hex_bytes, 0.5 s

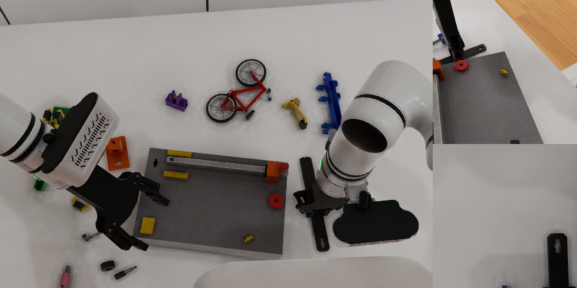R 162 741 232, 0 100 0, -99 0 -10, 19. L -95 649 186, 59 77 -24, -38 1 -92, 62. Camera 753, 0 91 43, 100 0 0

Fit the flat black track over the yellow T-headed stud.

A696F04A07F5811503FFF800800800800800800000
